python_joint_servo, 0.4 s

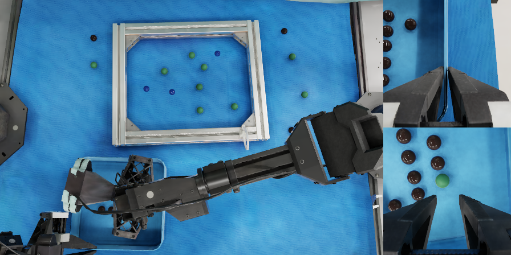R joints 16 50 -40 -7 68 28, -146 120 56, 5 23 -97, 99 -17 1, 22. L joints -65 8 44 -104 -44 54, -258 193 62, 0 -73 -68, -100 0 0, 3. Camera -159 11 791, 21 -3 -98, 2 -100 3
right.servo_j([0.286, 0.864, -0.693, -0.127, 1.186, 0.489])
right.gripper.move(0.022)
left.servo_j([-1.128, 0.142, 0.773, -1.816, -0.765, 0.939])
left.gripper.move(0.003)

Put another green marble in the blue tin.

right.servo_j([0.201, 0.618, -0.372, -0.100, 1.097, 0.402])
right.gripper.move(0.028)
left.gripper.move(0.000)
